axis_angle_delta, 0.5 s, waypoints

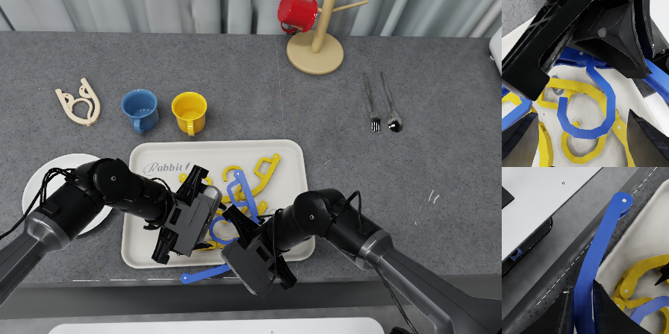R 168 -35 69, -12 54 -84, 72 63 30, 12. L 227 10 106, 0 -63 -78, -84 42 -35, 67. Camera 12 -16 745, 45 -7 -89, -5 -100 6

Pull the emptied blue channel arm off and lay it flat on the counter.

right rotation: 0.27 0.84 -0.47 0.1; gripper: 0.0
left position: -0.3 -1.7 -2.1; rotation: 0.17 0.78 -0.60 5.6; gripper: 6.8
